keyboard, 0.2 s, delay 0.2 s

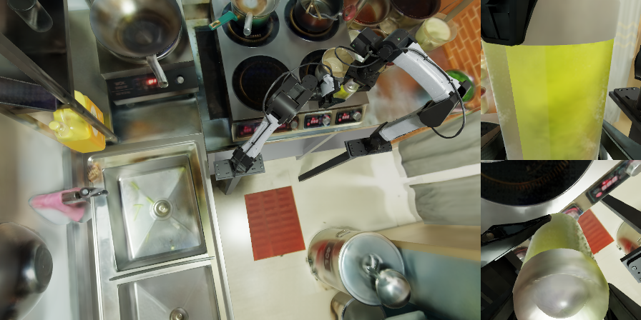R 519 859 513, 0 100 0, 87 0 -49, 57. L 513 936 515, 100 0 5, 5 -1 -100, 56. Camera 1415, 10 97 23, 100 -10 0

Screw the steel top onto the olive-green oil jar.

R> w1 e8 x10 L> w1 x9
